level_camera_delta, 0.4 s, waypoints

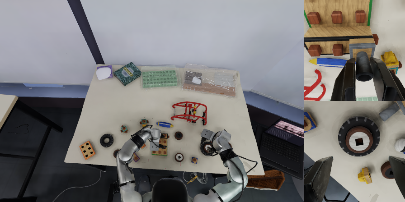R 340 919 208, -1 100 1, 60 0 80, 71. L 16 942 281, 0 96 28, -100 -1 5, 18. Camera 1021, 0 88 48, 100 0 0

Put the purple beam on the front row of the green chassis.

R500500500 L499501500500499500518
